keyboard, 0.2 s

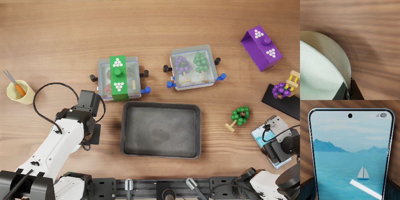R 416 886 113, -13 98 12, 86 5 50, 71. L -233 857 138, -25 97 0, 97 25 -5, 5. Camera 902, -1 95 30, 100 1 0

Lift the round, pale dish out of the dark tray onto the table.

R> z14 L> z25
